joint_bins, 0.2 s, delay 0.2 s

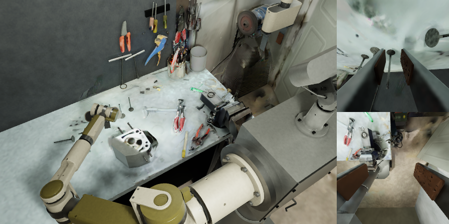R joints 27 38 -102 -67 -108 -125, 425 -380 418, -3 1 -100, -2 -100 -1, 84. L joints 21 52 -77 -65 45 153, 686 323 61, 46 -21 -86, 33 94 -5, 26. Camera -121 442 1069, 54 -31 -78, -50 -86 0

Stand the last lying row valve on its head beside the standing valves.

128 128 128 128 128 128 255 120 133 143 111 147 75 105
